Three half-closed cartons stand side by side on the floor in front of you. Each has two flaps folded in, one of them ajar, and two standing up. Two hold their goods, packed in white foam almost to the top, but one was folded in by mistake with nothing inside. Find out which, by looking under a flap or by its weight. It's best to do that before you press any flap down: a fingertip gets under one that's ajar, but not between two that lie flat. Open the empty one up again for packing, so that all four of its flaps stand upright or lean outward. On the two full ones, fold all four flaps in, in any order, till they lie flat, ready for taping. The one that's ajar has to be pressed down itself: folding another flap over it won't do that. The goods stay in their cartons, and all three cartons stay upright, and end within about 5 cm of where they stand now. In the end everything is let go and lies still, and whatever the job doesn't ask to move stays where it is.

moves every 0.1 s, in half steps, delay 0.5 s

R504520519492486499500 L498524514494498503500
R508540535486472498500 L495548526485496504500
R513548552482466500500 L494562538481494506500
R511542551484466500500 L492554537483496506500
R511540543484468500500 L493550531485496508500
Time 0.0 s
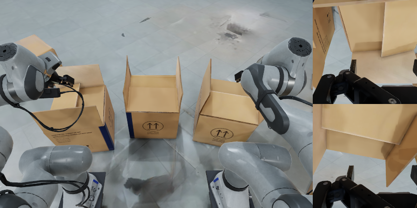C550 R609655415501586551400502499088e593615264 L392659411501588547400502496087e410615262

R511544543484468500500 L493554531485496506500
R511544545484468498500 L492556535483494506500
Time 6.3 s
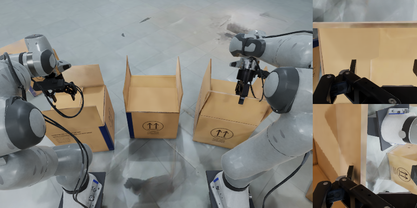C550 R607687404486582444481442421088e603588330 L385686408502599486401501487088e411590303

R484524442508500499500 L504504440496500500500
R486528444508502499500 L504518440
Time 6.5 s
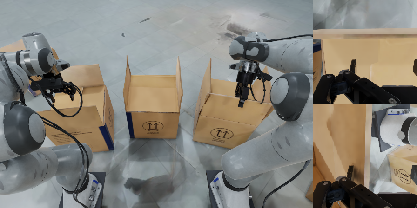C550 R605686397487584447480446418088e606589322 L386680403502599484401500488088e412591299

R492510495512502497500 L502548464
R497486546517500496500 L499566488
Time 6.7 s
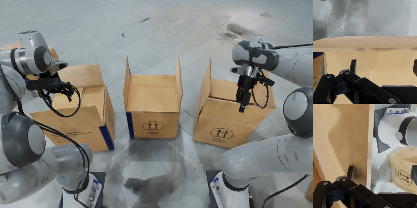C550 R604688390488586450480449416088e609590311 L387678396503598482401500488088e413593293

R501472566515500496500 L496570500
R498478560515500496500 L493554523504500502500
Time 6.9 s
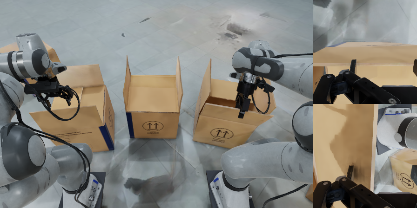C550 R602690383489588453479452415088e611593301 L388678388503598480401501488088e415596286

R498482558516500498500 L491538545508500503500
R495482564516500498500 L491526565508500501500
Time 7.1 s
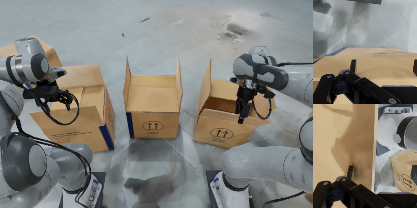C550 R601692381489590457479456413088e611594298 L388681385503598480401501487088e415597284

R491488567517500496500 L492518572508500501500
R489496565515500496500 L493508568508500501500
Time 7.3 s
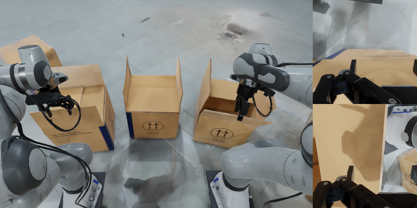C550 R602688389492592462478461410088e611594298 L388689384503598480401501488088e415597284

R483504561512500497500 L493518564508498501500
R477512562510500499500 L493526564508498501500
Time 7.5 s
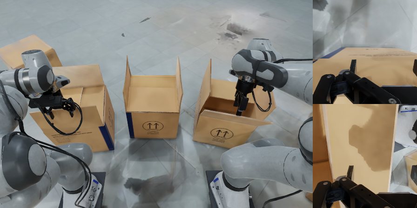C550 R602686395492595469477468408088e611593300 L387693389502598483401500488088e414596288

R471516559508500499500 L491530561508500501500
R469516559508500499500 L494536558508500501500
